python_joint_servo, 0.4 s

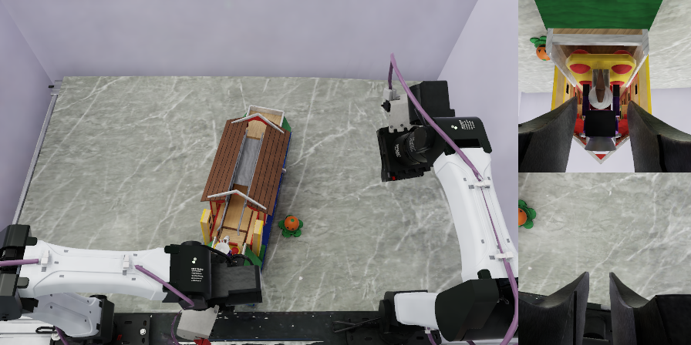R joints 2 74 79 -71 -4 -6, 262 -287 234, 44 8 -90, 17 -99 -1, 19. L joints -88 79 60 -67 -25 107, 115 52 153, 43 -8 -90, 23 97 2, 47. Camera -189 9 974, 52 -4 -85, -2 -100 3
right.servo_j([0.033, 1.291, 1.382, -1.235, -0.065, -0.111])
right.gripper.move(0.019)
left.servo_j([-1.536, 1.378, 1.050, -1.166, -0.435, 1.875])
left.gripper.move(0.047)

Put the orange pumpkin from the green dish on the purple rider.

right.servo_j([-0.173, 1.323, 1.360, -1.193, -0.048, -0.089])
right.gripper.move(0.020)
left.servo_j([-1.539, 1.373, 1.065, -1.181, -0.471, 1.874])
left.gripper.move(0.048)
